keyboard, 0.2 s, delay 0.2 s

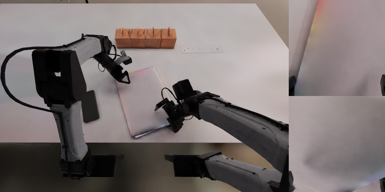R 90 549 144, -45 89 1, 55 29 -78, 98. L -113 547 373, 49 87 -9, 55 -39 -74, 98. Camera 583, 0 90 43, 100 0 0

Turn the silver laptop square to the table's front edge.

R> d2 r1 k1 q2 j1 L> a1 i2 q1
